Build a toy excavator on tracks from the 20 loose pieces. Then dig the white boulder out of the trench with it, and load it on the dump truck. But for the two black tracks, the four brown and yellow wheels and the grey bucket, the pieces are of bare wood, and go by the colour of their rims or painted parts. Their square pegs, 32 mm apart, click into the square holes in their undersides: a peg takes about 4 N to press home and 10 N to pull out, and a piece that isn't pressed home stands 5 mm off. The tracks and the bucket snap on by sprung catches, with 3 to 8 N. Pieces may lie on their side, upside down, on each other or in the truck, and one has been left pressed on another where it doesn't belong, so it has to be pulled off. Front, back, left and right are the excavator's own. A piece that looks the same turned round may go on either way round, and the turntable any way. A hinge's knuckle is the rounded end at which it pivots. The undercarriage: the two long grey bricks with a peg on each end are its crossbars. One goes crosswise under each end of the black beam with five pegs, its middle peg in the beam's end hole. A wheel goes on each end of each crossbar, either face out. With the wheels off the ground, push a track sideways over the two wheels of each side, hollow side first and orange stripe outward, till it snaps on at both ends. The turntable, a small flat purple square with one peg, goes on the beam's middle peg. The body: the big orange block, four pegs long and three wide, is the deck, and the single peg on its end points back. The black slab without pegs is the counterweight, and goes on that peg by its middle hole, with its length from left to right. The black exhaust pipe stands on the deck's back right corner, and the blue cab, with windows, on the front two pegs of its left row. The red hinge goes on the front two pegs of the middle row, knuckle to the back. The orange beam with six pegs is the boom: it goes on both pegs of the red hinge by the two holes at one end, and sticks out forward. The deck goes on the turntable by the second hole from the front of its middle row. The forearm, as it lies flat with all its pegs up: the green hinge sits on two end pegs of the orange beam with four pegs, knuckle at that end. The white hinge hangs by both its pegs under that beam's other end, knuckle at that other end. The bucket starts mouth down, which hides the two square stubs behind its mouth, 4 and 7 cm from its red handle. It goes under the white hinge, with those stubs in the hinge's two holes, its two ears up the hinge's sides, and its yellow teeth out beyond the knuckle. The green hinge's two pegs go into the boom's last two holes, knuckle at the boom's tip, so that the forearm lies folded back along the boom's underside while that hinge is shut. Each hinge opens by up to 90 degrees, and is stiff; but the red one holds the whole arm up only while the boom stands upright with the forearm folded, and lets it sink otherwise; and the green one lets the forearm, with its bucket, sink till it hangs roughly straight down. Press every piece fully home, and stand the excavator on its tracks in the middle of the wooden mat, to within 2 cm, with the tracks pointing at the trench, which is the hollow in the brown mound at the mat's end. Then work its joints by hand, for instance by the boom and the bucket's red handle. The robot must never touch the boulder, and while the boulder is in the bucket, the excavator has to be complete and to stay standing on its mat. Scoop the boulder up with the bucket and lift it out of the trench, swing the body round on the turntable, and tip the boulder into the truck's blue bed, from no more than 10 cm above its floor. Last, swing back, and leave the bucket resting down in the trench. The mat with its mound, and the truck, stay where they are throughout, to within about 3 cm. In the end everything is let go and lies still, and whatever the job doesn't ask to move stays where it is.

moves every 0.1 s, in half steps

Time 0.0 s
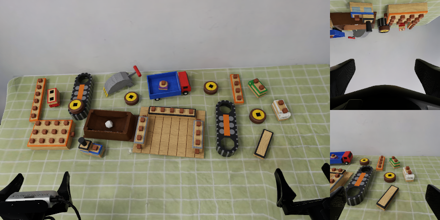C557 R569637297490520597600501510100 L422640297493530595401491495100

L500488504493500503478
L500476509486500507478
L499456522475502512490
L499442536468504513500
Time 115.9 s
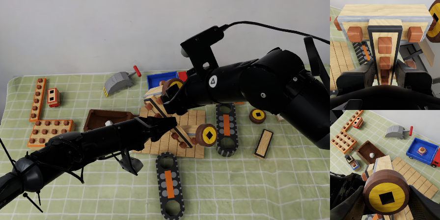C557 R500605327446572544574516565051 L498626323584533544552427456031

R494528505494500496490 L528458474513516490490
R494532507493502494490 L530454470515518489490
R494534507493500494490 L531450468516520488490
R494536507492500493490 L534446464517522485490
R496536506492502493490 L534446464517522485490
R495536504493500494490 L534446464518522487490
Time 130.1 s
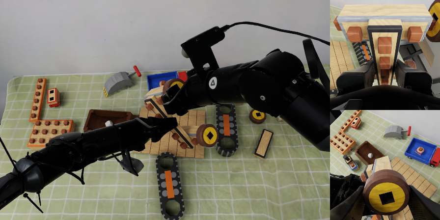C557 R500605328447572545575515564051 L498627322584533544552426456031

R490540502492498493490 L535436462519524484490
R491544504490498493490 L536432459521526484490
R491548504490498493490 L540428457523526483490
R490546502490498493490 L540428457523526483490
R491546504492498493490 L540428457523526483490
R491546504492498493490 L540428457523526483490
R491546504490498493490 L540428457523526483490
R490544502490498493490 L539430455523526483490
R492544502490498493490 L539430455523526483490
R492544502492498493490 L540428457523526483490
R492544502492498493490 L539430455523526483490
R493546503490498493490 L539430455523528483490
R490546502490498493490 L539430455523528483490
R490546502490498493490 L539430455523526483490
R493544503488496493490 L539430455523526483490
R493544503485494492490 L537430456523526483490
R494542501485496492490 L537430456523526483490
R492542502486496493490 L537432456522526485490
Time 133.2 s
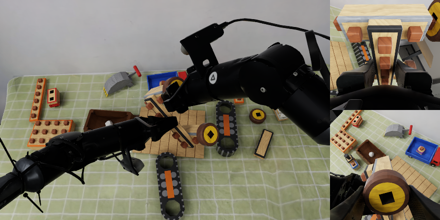C557 R500604328447573543574516565051 L498626323584532544551426457031

R493542499488498493490 L537434456522526485490
R493542499488498493490 L537434456522526485490
R493542499488498493490 L537434456522526485490
R493542499488498493490 L537436456522526485490
R493542499488498493490 L537434456522526485490
R493542499488498493490 L537434456522526485490
R493544499488498493490 L537436456522526485490
R495534498491498495490 L529450467519522489490
R495526498494500496490 L523464474514518491490
R495524498496500497490 L518472478513514494490
R495524498 L516478482511512495490
R494520496497500499490 L513484485509510496490
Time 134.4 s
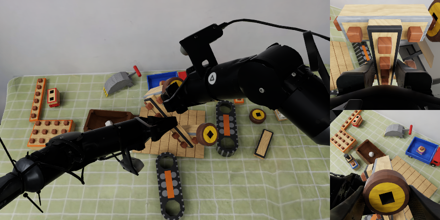C557 R500605328447573543574516565051 L498626323584533544552426457031

R496516495 L511486486507510497490
R496512497499500498490 L510488489507510497490
R499508494 L508490489505508497490
R502502490500500500490 L506494493506506499490
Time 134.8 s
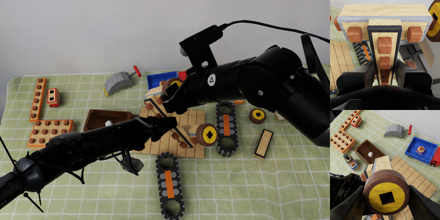C557 R500605328447573544575516564051 L498627323583533544552426457031

R504498489 L505496496504504500490
R505494491503500501490 L503498496
R504494494 L503498496
R505490496
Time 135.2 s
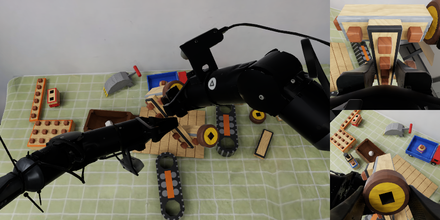C557 R500606327447573544575516564051 L498626322584532543551428454031

R504492498
R503492496
R504492498
R504492498
